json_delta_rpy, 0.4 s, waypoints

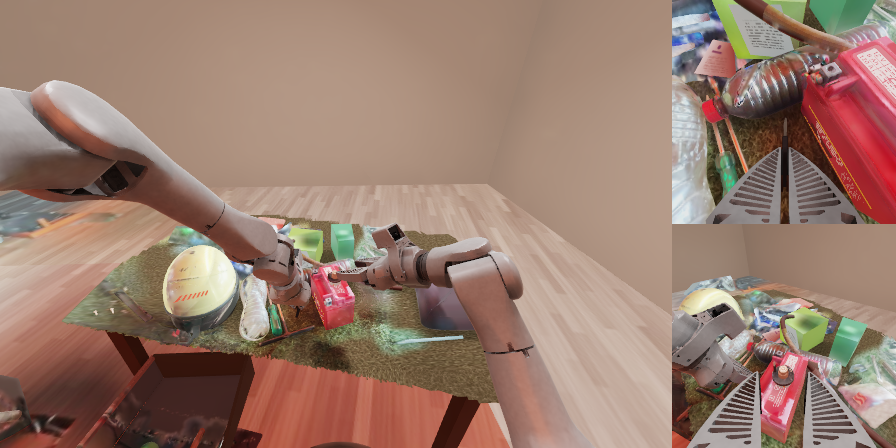R 445 -19 194, 62 56 -54, 67 -74 0, 59. L 472 130 30, 45 -4 -89, -10 -99 -1, 6. Base. Camera -114 25 660, 86 -1 -50, -1 -100 0

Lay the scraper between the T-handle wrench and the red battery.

{"right": {"position": {"x": 0.2, "y": 0.1, "z": -0.2}}, "left": {"position": {"x": 3.9, "y": 1.4, "z": -6.6}, "grip": 0.00}, "base": {"forward": -0.2, "left": 0.2, "turn_left": 0.0}}
